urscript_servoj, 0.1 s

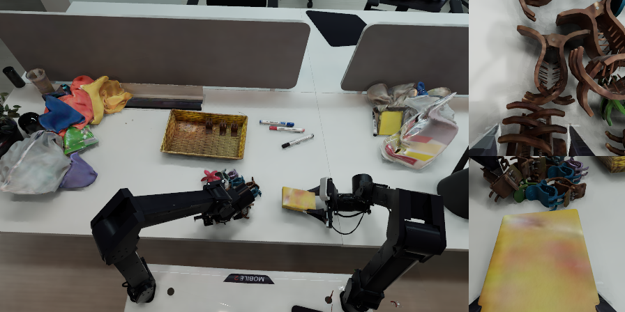R joints -9 100 46 -33 -69 -89, 286 -180 53, 15 91 -38, 99 -17 -2, 60. L joints -52 94 58 -44 -21 -66, 236 92 30, 33 8 -94, 27 -96 1, 40. Camera -113 45 896, 56 2 -83, 5 -100 1
servoj([-0.1586, 1.7496, 0.7964, -0.5752, -1.1974, -1.5448]) # right
rq_move(80) # right
servoj([-0.9118, 1.6440, 1.0090, -0.7632, -0.3726, -1.1588]) # left
rq_move(139) # left

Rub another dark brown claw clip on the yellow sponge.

rq_move(194) # right
servoj([-0.9063, 1.6461, 1.0062, -0.7533, -0.3591, -1.1454]) # left
rq_move(155) # left
